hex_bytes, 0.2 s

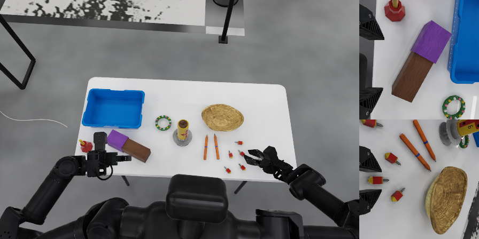R 378 1245 404, -47 71 53, 75 0 66, 31. L -269 1131 346, 12 94 30, 99 -13 0, 82. Camera 1298, 1 90 44, 100 -1 0

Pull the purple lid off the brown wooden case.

800800800800800800B3B81B8238778887AC63B3B4
